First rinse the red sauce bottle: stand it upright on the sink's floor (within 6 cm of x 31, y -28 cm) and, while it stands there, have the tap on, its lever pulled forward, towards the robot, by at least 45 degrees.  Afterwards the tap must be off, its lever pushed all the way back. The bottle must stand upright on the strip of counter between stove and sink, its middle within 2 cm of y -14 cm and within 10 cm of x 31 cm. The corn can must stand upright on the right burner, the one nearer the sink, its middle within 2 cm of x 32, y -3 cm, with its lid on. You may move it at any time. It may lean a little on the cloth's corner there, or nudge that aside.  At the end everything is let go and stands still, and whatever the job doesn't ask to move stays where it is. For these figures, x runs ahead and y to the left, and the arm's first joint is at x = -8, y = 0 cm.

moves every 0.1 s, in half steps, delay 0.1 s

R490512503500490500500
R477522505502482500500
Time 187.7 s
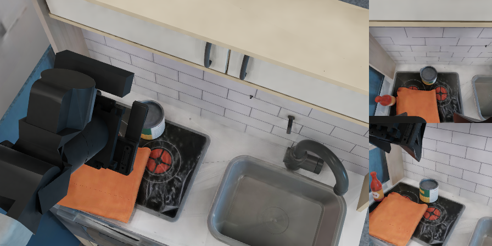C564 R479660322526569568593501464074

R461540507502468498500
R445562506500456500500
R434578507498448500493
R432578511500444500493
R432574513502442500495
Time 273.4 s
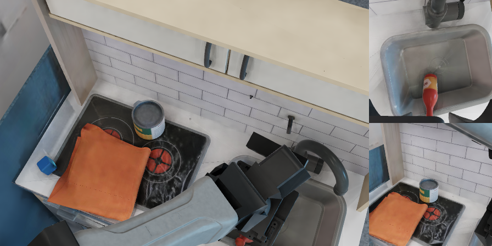C564 R534702297527593523584489446058

R504540499487502504500
R504534499490502503500
R504528501490502501500
R506522501492502499500
R504522501492502501500
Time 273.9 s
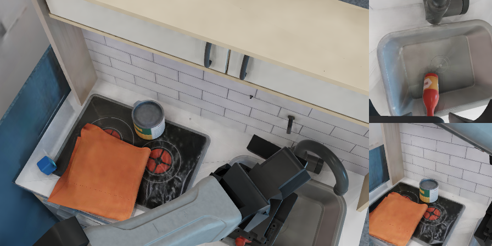C564 R534704297526594522584490446058

R504522501490502501500
R502522498490502501500
R502518500492502501500
R503506505
R505498505
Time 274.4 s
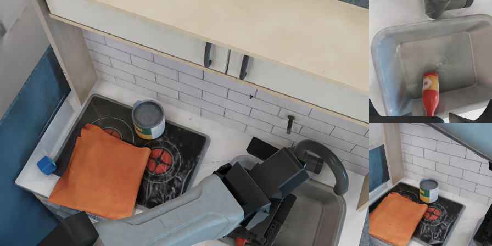C564 R534708296525595518584488447058

R505494505
R505492505
R503494505
R502496502
hold
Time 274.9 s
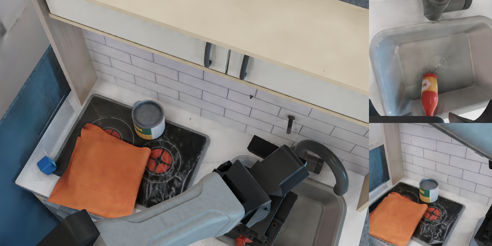C564 R535707297526595518583487446058

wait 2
R501514504
R505526509
R510540514
R514544516
R512530514
R514524514503502494500
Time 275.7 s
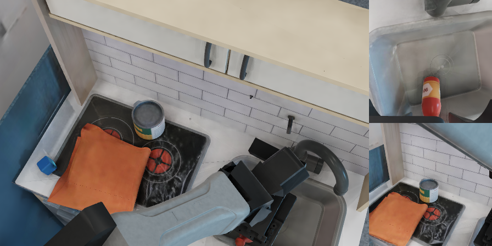C564 R535714298524596516584489446058

R514522514503502494500
R511520510
R509524505500500498496
R508522503
R508522503
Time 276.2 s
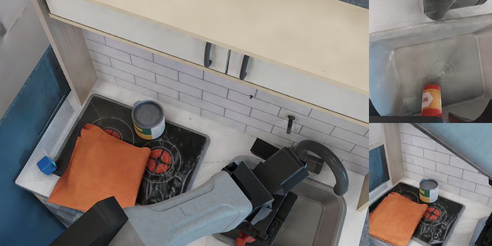C564 R537717300525595517583488446051

R508516501
R506516501
R506518499
R506522499
R504520499
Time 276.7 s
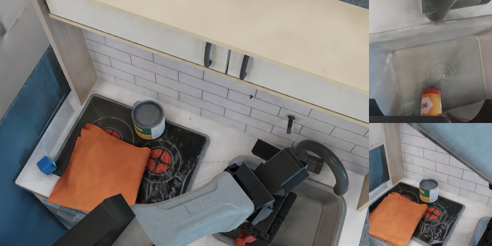C564 R538719301526595517583488446052

R503516496
R501510496
R501508496
R501508494
R499508494
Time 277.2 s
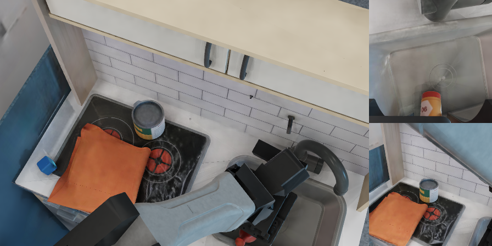C564 R539720301526595518583487446052

R499508494
R497510494
R495510491
R493510491
R493508493
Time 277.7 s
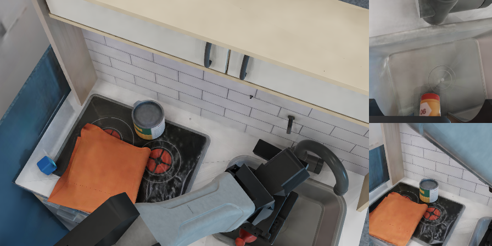C564 R539721301527595518583487446052

R495504495
hold
hold
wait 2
R500498500500500500493
R500498500500500500493
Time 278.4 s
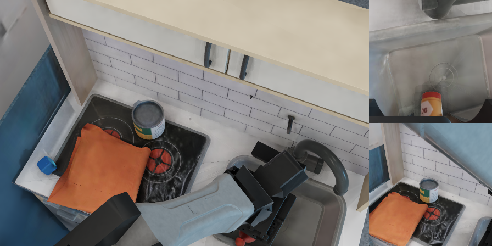C564 R538721300526595517583487446051

R500498500500500500493
hold
hold
hold
hold
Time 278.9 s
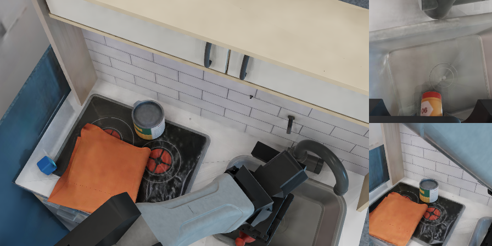C564 R538721300526595517583487446044

R500498500500500500493
R500498500500500500493
R500498500500500500487
R500498500500500500487
R500498500500500500487
R500498500500500500487
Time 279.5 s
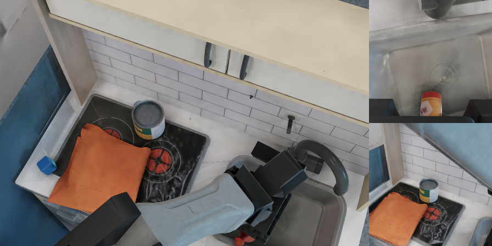C564 R538721300526595517583487446031

R500498500500500500487
R500500500500500500493
R500498500500500500493
R500486502500500500493
R501474504
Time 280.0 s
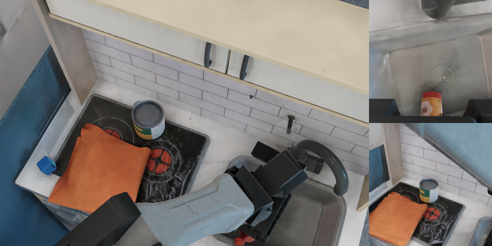C564 R538721300526595517583487446030

R499458504
R500440502
R496416501
R495394503505500495490
R497390504505500493490
R499394506505500491490
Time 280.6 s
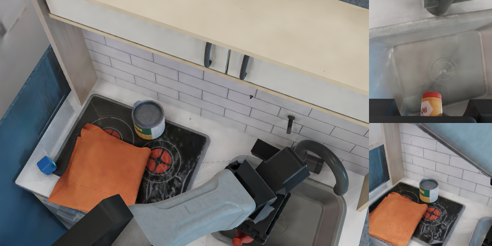C564 R536714299523596515583489446030

R503422508505500493490
R499446508505500495490
R499460508505500495490
R503462510505500495490
R505462511505500493490
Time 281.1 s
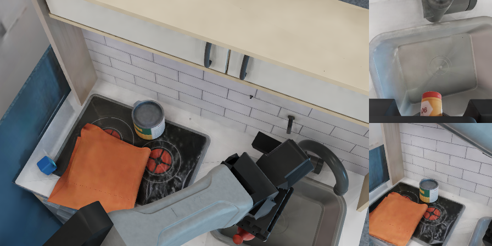C564 R536709299523596515583488446030

R504462513505500493490
R508462513507500493490
R511468512507502493490
R507482507505502495490
hold
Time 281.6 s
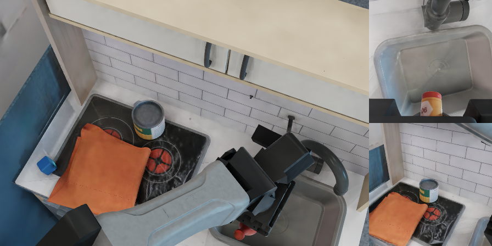C564 R537703300527595518583487446030

R498508500
R498510498
R498508498
R498508498
R498508498
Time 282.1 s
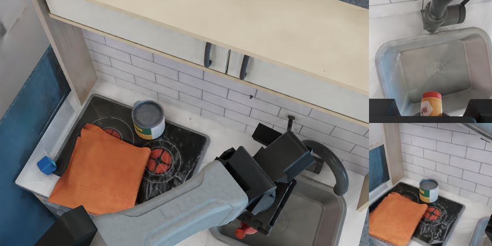C564 R536703300527595518583487445030

R498508498
R498508498
R498508498
R498508498
R498508498
R500506500
R500506500
R502504500
R502504500
hold
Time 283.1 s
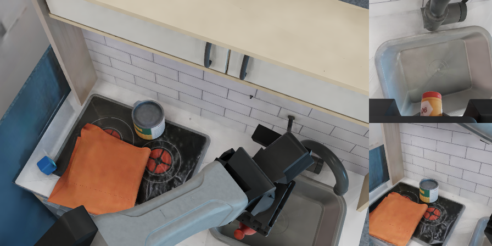C564 R536703300527595518583487445030

hold
R488496496492488501490
R477490493486476500490
R463484487478464499490
R450478481474456500490
R444470478472452500490
R449462477472452498490
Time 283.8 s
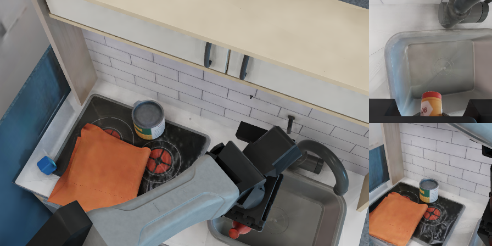C564 R531704300524596514591483461030

R460462480470450496490
R468470481468450496490
R472478482468448498490
R474480482468448498490
R474480482468448498490
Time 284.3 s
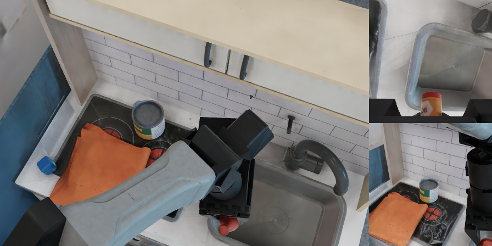C564 R526701300524597506597477491030

R474478484468448498490
R475476488468448498490
R477474489468448498490
R477474489468448496490
R478476487468448496490
